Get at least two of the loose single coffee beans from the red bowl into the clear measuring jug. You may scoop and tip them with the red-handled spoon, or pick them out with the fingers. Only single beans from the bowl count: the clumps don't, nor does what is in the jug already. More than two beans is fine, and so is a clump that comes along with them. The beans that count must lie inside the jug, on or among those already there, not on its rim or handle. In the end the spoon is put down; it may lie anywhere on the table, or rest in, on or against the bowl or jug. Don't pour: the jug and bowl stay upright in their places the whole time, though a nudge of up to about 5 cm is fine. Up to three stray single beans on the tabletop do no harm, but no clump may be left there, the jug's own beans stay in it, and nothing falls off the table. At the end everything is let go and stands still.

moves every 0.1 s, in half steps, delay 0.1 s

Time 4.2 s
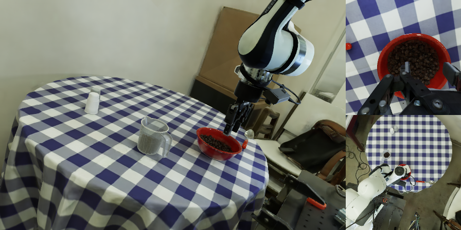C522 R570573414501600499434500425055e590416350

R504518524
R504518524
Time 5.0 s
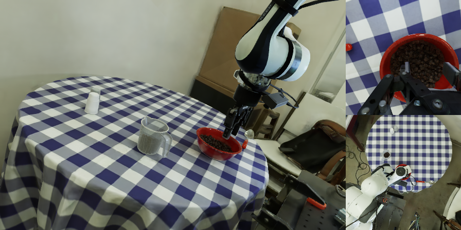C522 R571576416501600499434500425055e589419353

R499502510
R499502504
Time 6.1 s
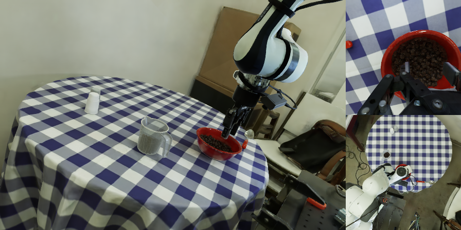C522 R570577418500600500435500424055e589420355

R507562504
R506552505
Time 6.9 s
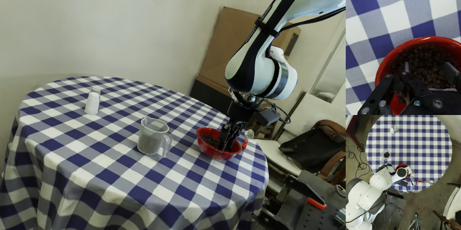C522 R572590417500600500435500424055e586428363

R500516503
R500514503
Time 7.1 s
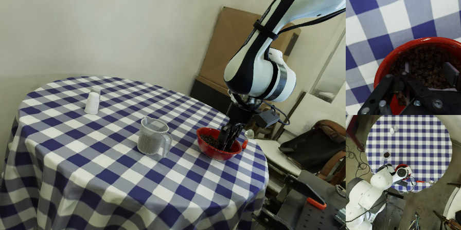C522 R572591417500600500435500424055e586429364

R500510503
R499508504
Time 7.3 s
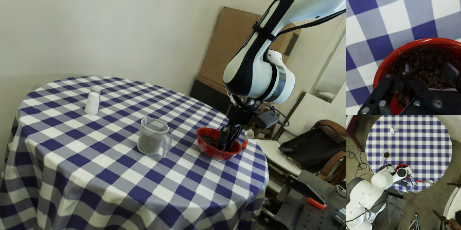C522 R572592417500600499434500424055e585430364

R497504503
hold
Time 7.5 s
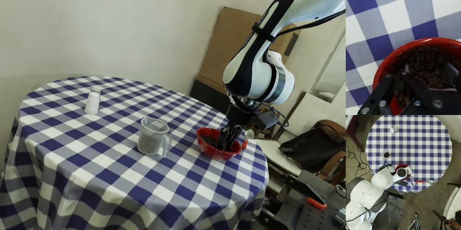C522 R572592418500600500434500424055e585430365

hold
hold
R502498501500500500460
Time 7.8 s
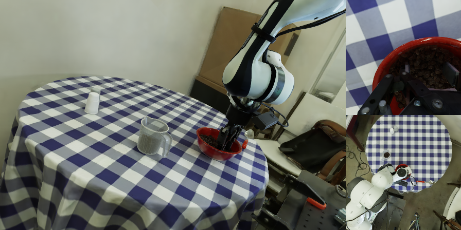C522 R571592418500600500435500424055e585430365

R502496501500500500460
R500496500500500500460
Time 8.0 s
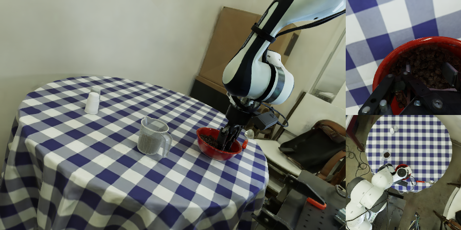C522 R571592418500600500435500424048e585431365

R501498498500500500460
R501498496500500500465
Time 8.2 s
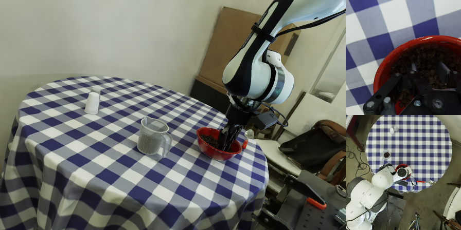C522 R571592418500600500434500424031e585431365

R502498494500500500472
R502498494500500500473
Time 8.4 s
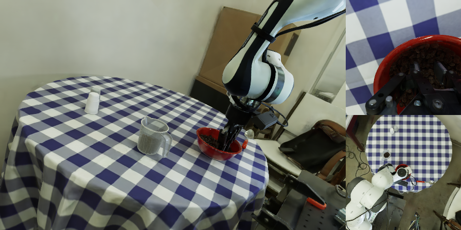C522 R571592418500600500434500424027e585431365

R504498495500500500473
R504498495
R504498495
R504498495
R504498495
R501498496
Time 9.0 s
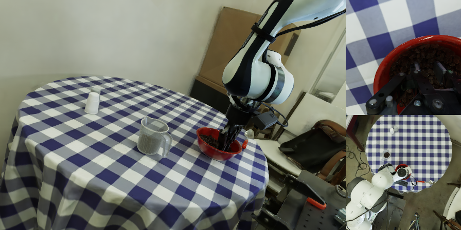C522 R571592418500600500434500424026e585431365

R501498496
R501498496500500500480
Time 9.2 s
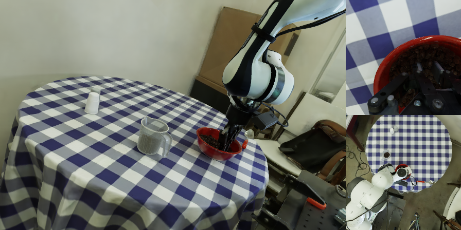C522 R571592418500600500434500424019e585430365

R503498497500500500481
R503498497500500500482
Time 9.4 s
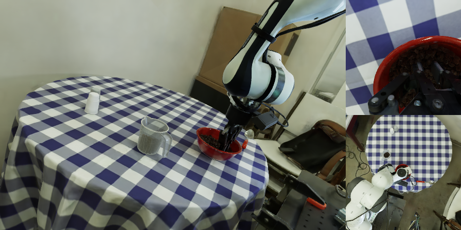C522 R571592418500600500435500424018e585430365

R501498498
hold
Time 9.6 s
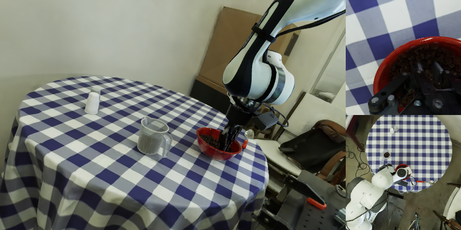C522 R572592418500600500434500424018e586430365

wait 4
R498476499
R498454499
R496414499
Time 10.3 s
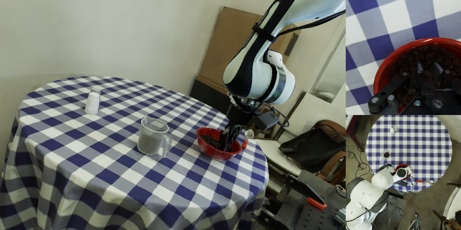C522 R572592418500600501434500424018e586430364

R491378498
R459366487
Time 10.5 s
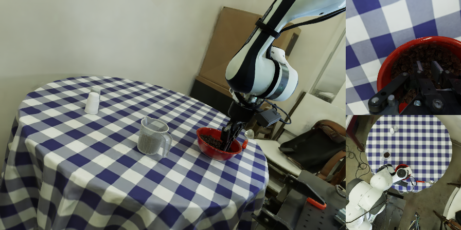C522 R572587418500600501434501425018e587427362

R430368475
R407404464
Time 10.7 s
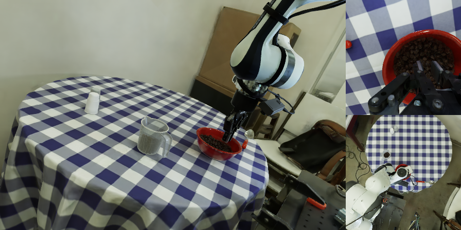C522 R570578419499600501435500424018e588421356

R401442459
R410474464497502495490
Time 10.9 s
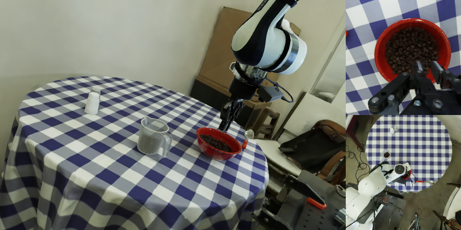C522 R562571417498600501436499423018e588417349

R416492469498504493490
R416498479498504493490
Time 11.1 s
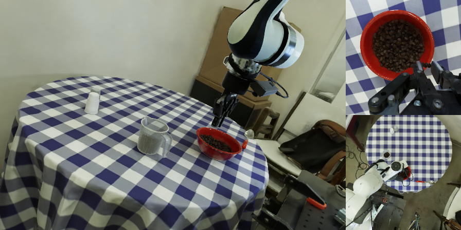C522 R555569413497600500436499423018e587415346

R412498486500504494490
R406500491500504494490
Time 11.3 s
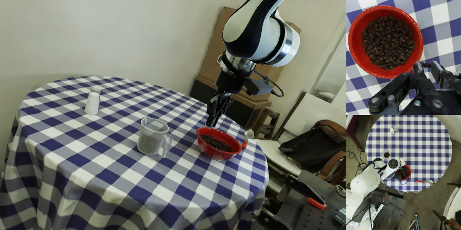C522 R549568410497600500436498423018e586415344

R403504492501504493490
R403508492499504492490
